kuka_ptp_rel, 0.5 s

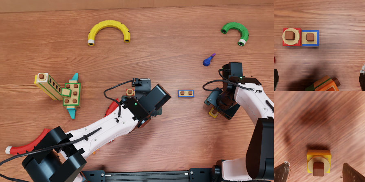R joints -6 93 49 -46 0 34, 252 -278 40, 1 -1 -100, -64 -77 0, 61. L joints -51 96 58 -31 -21 -45, 274 11 87, 49 -3 -87, -3 -100 2, 91. Camera 19 24 908, 34 1 -94, -2 -100 -1

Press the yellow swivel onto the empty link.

R: PTP_REL {A1 -0.02, A2 1.55, A3 -1.44, A4 3.06, A5 -0.03, A6 -0.15}
R: GRIP(61.3)
L: GRIP(91.8)
